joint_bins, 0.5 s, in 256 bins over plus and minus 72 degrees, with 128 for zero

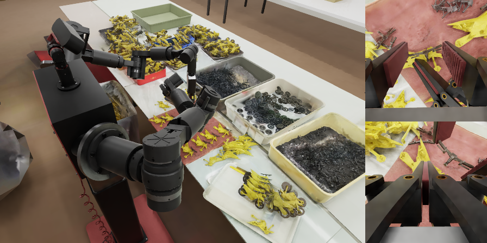R joints -14 104 27 -45 32 60 56, 504 200 35, 53 32 -79, 51 -86 0, 0. L joints 20 84 -54 -58 -51 103 -29, 534 177 60, 0 0 -100, -47 -88 0, 49. Camera -104 -704 956, 40 61 -69, 84 -55 1

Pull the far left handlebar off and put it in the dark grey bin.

127 128 127 127 128 128 129 0 129 125 128 121 131 127 124 115
